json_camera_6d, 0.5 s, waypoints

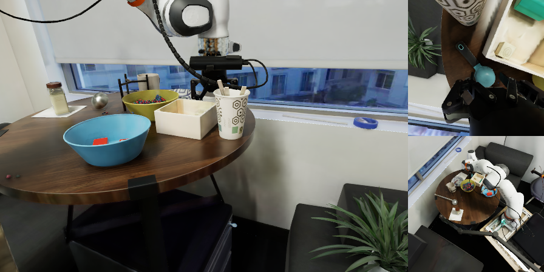R 33 -81 737, 3 89 45, -100 -1 9, 76. Camera 253, -3 -91 -42
{"arm": {"position": [0.033, -0.081, 0.737], "rotation": [-0.080, 0.449, -0.890, -0.996, -0.006, 0.087], "gripper": 0.076}}

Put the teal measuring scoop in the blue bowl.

{"arm": {"position": [0.039, -0.077, 0.745], "rotation": [-0.076, 0.460, -0.884, -0.997, -0.006, 0.082], "gripper": 0.018}}
